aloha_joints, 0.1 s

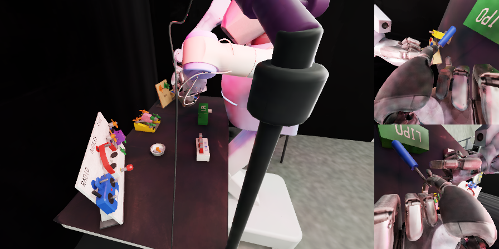R joints 145 -9 -86 98 3 19 3, 407 -150 187, -53 38 -76, -69 32 64, 3, tips -44 -84 193, -43 -94 193, -28 -75 101, -8 -76 93, 11 -84 84. L joints 112 -16 -35 105 34 -37 -13, 369 -132 171, -13 -91 -40, 35 34 -87, 34, tips -49 74 196, -47 116 195, -28 79 96, -7 80 91, 13 87 82. Camera 236 816 597, 12 -82 -55, -99 -15 0
[1.947, -0.285, -0.602, 1.834, 0.592, -0.650, -0.235, 0.34, -0.049, 0.074, 0.196, -0.047, 0.116, 0.195, -0.028, 0.079, 0.096, -0.007, 0.080, 0.091, 0.013, 0.087, 0.082, 2.534, -0.154, -1.506, 1.708, 0.056, 0.336, 0.049, 0.03, -0.044, -0.084, 0.193, -0.043, -0.094, 0.193, -0.028, -0.075, 0.101, -0.008, -0.076, 0.093, 0.011, -0.084, 0.084]

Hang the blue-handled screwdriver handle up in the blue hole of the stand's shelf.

[1.945, -0.281, -0.603, 1.830, 0.592, -0.649, -0.235, 0.37, -0.049, 0.074, 0.196, -0.047, 0.116, 0.195, -0.028, 0.079, 0.096, -0.007, 0.080, 0.091, 0.013, 0.087, 0.082, 2.519, -0.165, -1.478, 1.692, 0.048, 0.352, 0.013, 0.00, -0.044, -0.084, 0.193, -0.043, -0.094, 0.193, -0.028, -0.074, 0.101, -0.008, -0.076, 0.093, 0.011, -0.084, 0.084]
